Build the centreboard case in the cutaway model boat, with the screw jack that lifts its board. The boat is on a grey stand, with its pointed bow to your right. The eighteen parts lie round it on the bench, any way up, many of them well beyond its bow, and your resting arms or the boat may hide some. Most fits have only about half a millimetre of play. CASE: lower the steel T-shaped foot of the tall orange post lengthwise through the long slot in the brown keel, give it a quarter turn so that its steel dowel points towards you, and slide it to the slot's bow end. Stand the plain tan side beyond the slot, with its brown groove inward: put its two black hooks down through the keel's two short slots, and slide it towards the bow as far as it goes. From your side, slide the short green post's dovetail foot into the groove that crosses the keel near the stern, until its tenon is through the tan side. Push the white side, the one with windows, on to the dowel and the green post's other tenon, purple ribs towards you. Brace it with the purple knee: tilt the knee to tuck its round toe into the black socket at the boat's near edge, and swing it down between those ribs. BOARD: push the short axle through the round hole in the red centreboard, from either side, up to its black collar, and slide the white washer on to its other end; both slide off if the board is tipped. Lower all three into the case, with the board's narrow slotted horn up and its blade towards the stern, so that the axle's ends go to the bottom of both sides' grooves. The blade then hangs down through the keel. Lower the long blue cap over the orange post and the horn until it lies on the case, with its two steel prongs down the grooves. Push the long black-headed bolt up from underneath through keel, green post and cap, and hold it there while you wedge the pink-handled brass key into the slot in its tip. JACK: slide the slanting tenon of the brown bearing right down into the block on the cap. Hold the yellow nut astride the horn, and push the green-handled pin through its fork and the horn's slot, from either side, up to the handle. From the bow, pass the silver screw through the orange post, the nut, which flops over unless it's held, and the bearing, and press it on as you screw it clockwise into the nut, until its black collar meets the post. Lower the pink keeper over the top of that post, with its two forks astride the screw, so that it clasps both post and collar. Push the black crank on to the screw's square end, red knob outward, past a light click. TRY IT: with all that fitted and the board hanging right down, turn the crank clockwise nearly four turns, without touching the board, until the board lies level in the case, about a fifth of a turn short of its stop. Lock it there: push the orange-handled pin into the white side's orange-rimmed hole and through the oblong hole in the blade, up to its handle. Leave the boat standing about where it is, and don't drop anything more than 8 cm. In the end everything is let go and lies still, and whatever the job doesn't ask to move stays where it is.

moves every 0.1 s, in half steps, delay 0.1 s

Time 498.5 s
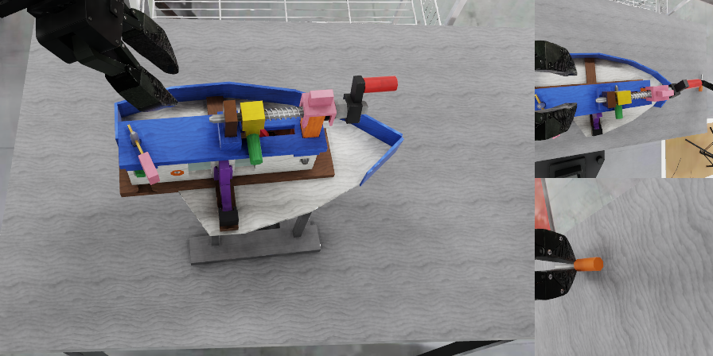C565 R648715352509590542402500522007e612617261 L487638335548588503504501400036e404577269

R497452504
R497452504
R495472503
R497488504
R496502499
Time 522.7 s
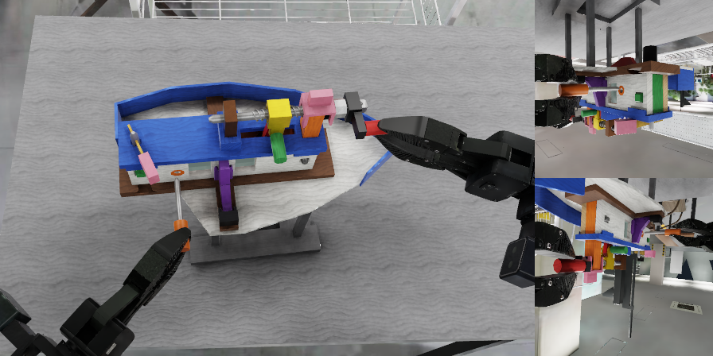C565 R545644330405495529502401488018e623618243 L491668303561499579499400499015e386630210

R498468520
R497476526
R496482528
R498490530
R498494532
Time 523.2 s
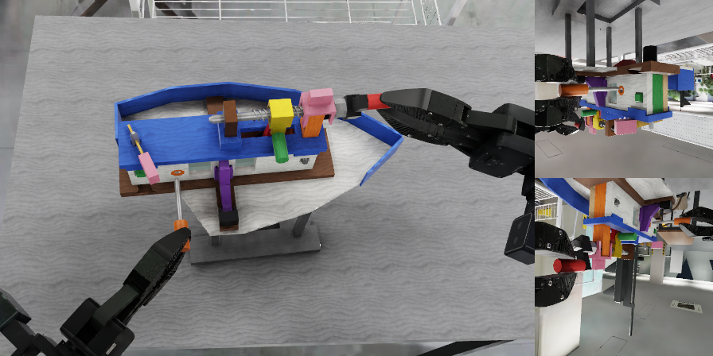C565 R544638335404494529502401488018e621618247 L491668303561499579499400499015e386630210

R496502532
R496508532
R496514528
R499520524
R500526520
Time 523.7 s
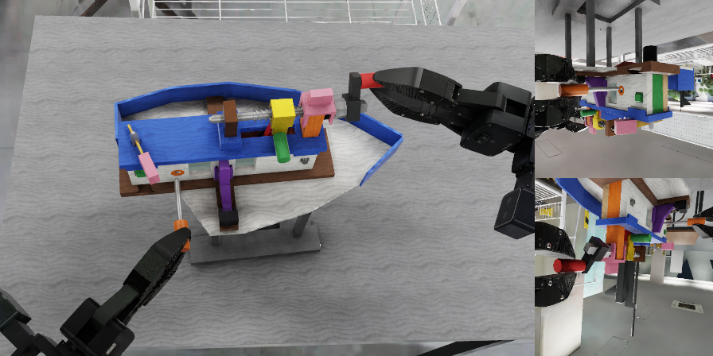C565 R543640342404494529502401487018e616619255 L491668303561499579499400499015e386630210

R499528516
R498532508
R500534502
R501536496
R502534490
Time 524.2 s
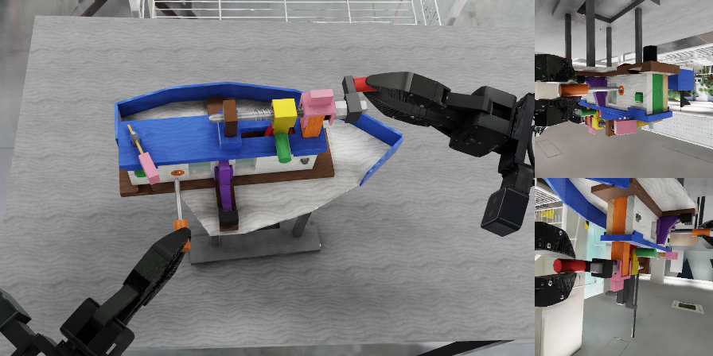C565 R543646345405494529503401487018e612621259 L491668303561499579499400499015e386630210

R504532482
R502530478
R504522472
R504516470
R504508468
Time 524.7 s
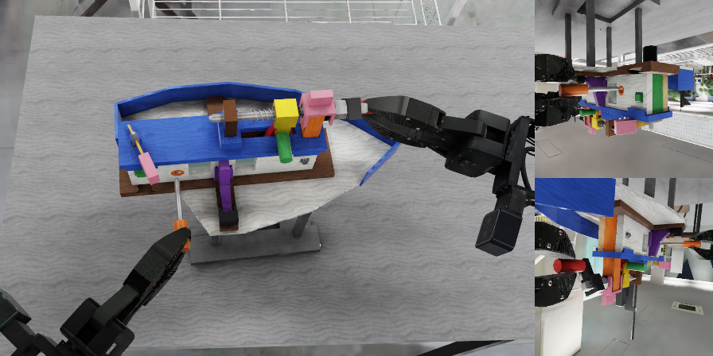C565 R544653340405494529502401488018e614622255 L491668303561499579499400499015e386630210

R505502466
R504494468
R504488470
R505482475
R505476476
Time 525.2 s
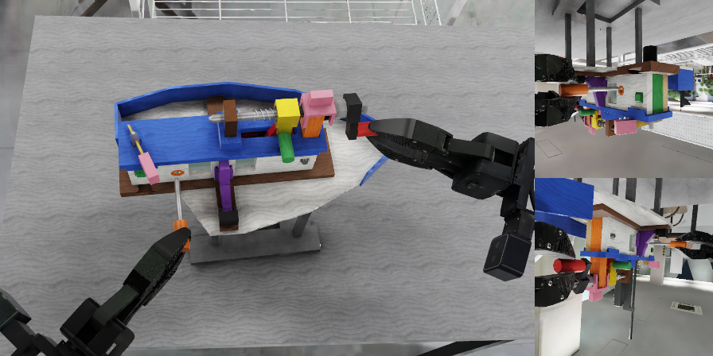C565 R545652332405494529502401488018e619622247 L491668303561499579499400499015e386630210

R504472482
R502470488
R501468496
R500466500
R499466506
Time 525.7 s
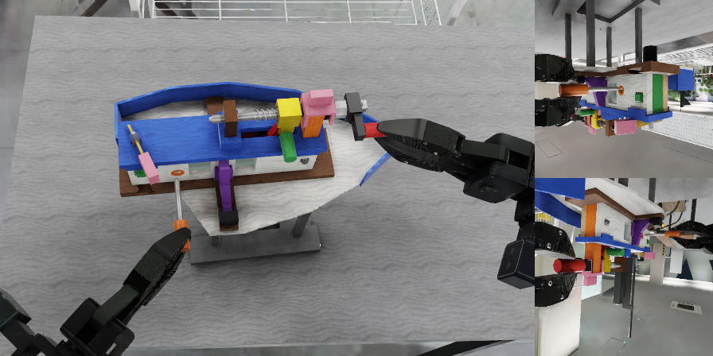C565 R545645329405494529502401488018e623618243 L491668303561499579499400499015e386630210

R500466512
R498470520
R497476526
R499486516
R501496504
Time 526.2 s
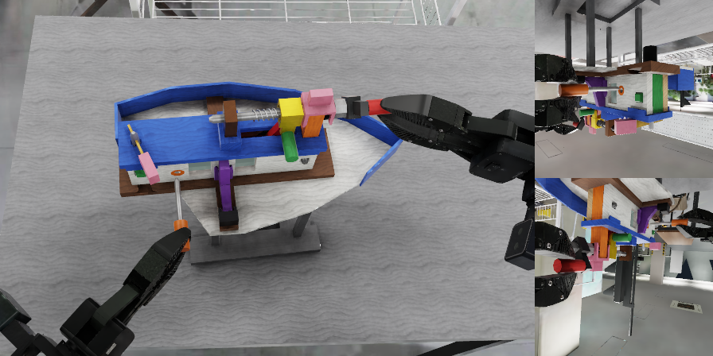C565 R545639333405494529502401487018e623617245 L491668303561499579499400499015e386630210

hold
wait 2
L500498500
L500498500502502500490
L500496500
L498498502504502499490
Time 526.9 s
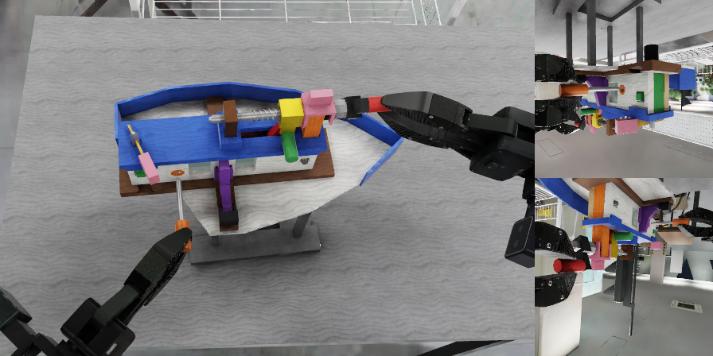C565 R545638334405494529502401487018e622617246 L491667303561498579499400499015e386630210

hold
hold
L501498506
L500498510
L498500512
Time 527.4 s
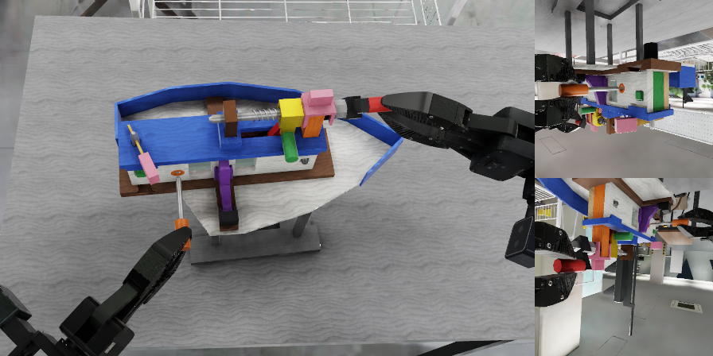C565 R545638333405494529502401488018e622617246 L491667303562497578498400497015e386630210

L498502512
L498500512
L498500512
L498502512
L498500512
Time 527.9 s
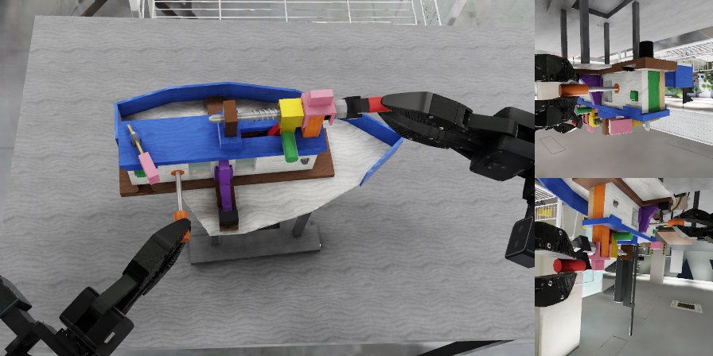C565 R545638333405494529502401488018e622617246 L490667306562497578498400497015e387631211

L498500508
hold
hold
hold
L499500506
L498500510
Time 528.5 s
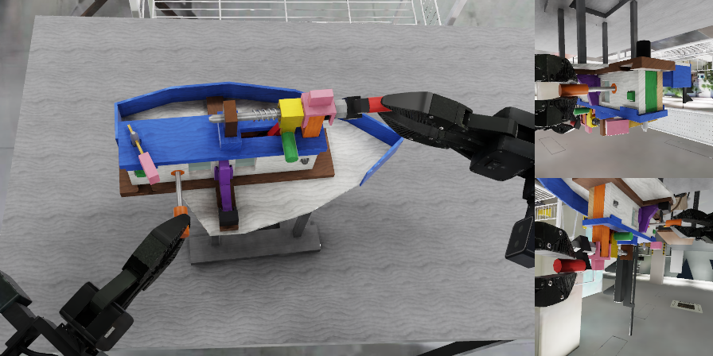C565 R545638333405494529502401488018e622617246 L490667307562497578498400497015e387631212

L498500512
L497500514
L499500514
L500500512
L498500512
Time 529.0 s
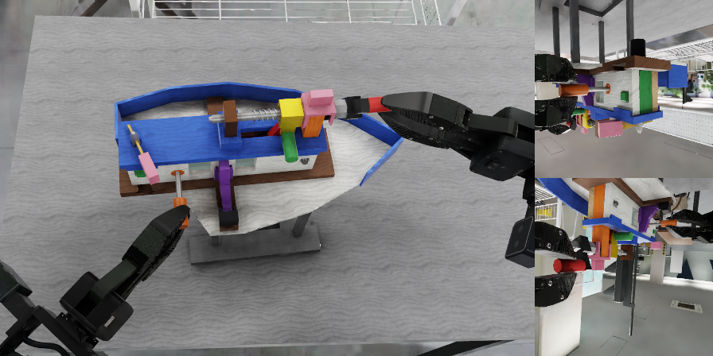C565 R545638333405494529502401488018e622617246 L490667310562497578499400497015e387631213

L498500512
L498500508
hold
hold
hold
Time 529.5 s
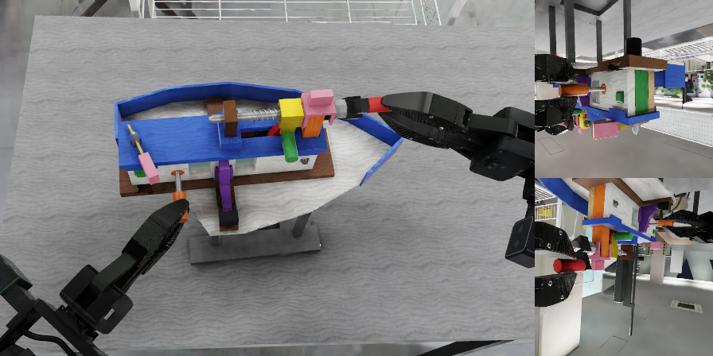C565 R545638333405494529502401488018e622617246 L490667312562497578499400497015e387631214

L499500506
L498500510
L498500512
L500500512
L500500512
L498500512
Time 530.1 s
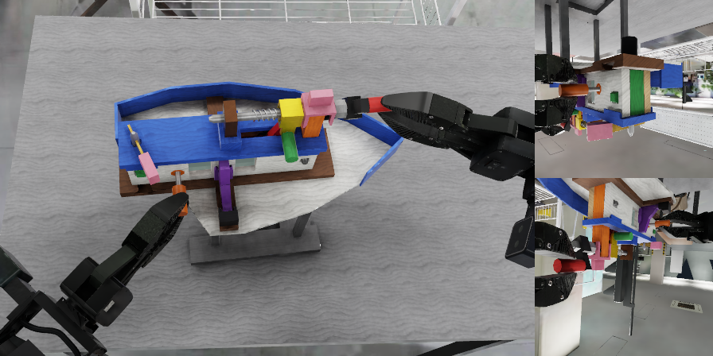C565 R545638333405494529502401488018e622617246 L489667314562497578499400497015e388631215

L498500512
L500500512
L500500512
L500500512
L500500512
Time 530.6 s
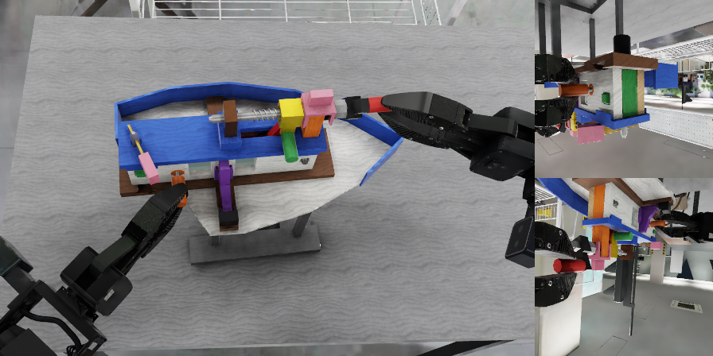C565 R545638333405494529502401488018e622617246 L489667318562497578499400497015e388632217

L500500512
L499500506
hold
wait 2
R500500500500500500516 L500500502500498500514
R500500500500500500516 L500500502500498500514
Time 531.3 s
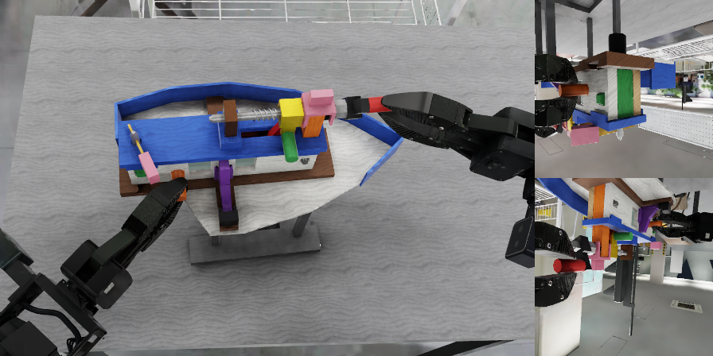C565 R545638333405494529502401488018e622617246 L489667319562497578499400497015e388632218

R500500500500500500514 L500500500500500502512
R500500500500500500506 L501500496500502502506
hold
hold
hold
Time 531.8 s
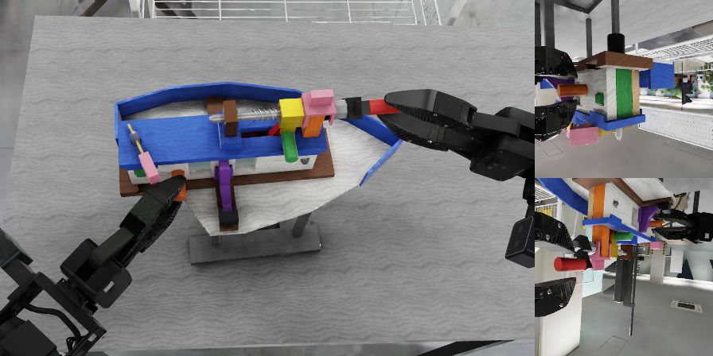C565 R545638333405494529502401488032e623617246 L489667319562497579499400497027e388631217

hold
R510500500 L494498491
R521502498 L487498483
R537504499 L478500469
R547502497 L470500459
R551502500 L468502459
R545502499 L473502464
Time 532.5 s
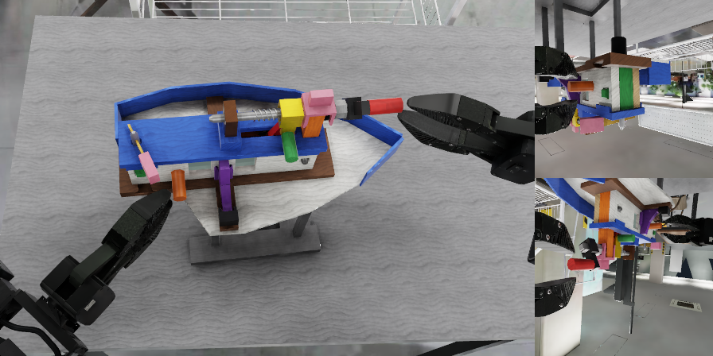C565 R553639333404494529503401487032e623615246 L484666313562497578499400496027e384627214

R535502499 L480500469
R527502499 L485502474
R516502499 L491504484
R514502501 L491504486
R515504499 L491502486
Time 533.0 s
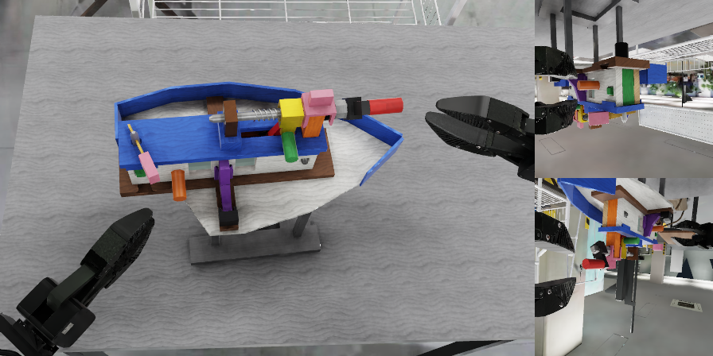C565 R560639332405494529503401487032e624614247 L479665307562497578499400496027e381622211

R515502499 L491504486
R515502499 L491502486
R515502499 L491502486
R515502499 L491504486
R508502500 L494504491
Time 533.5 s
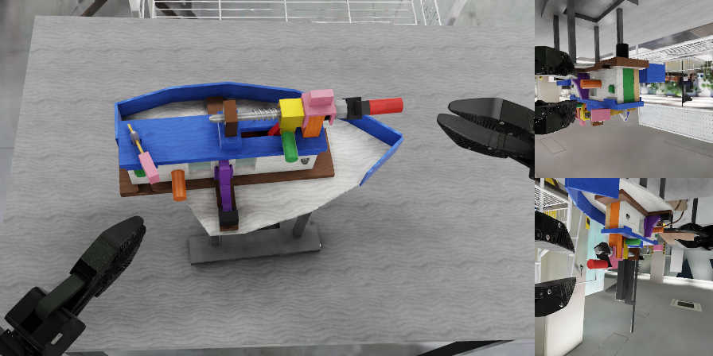C565 R563639332405494529503401487032e624613247 L477665305562497578499400496027e379620209

L497504495
L501504496
L501504496
L501502496
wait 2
L500504498
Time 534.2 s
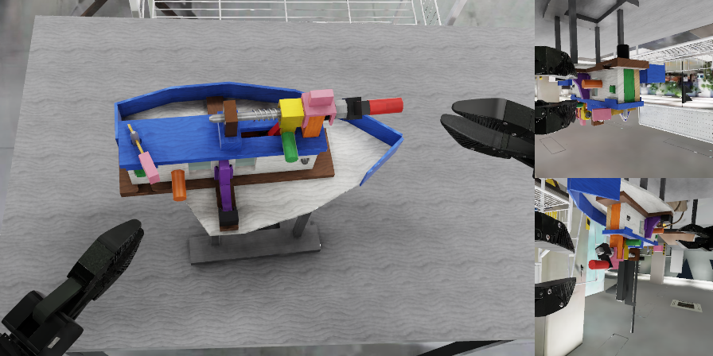C565 R564639332405494529502401487032e624613247 L476665304562497578499400497027e379619209

L500504498
hold
hold
hold
hold
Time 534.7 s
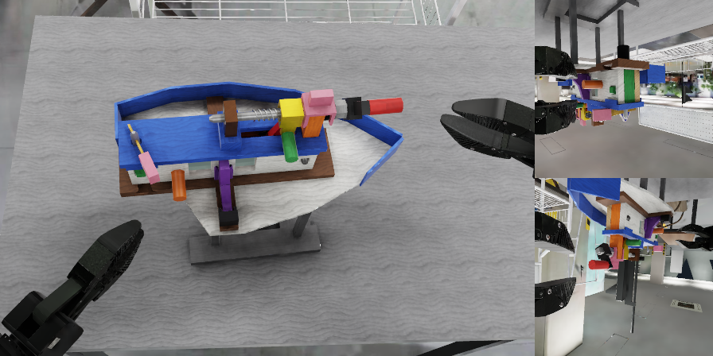C565 R564639332405494529502401487032e624613247 L476665304562497578499400497027e379619209

hold
hold
hold
hold
hold
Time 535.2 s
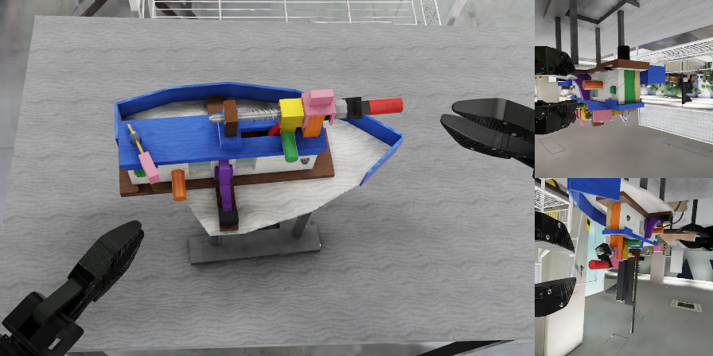C565 R564639332405494529502401487032e624613247 L477665304562497578499400497027e379619209

done
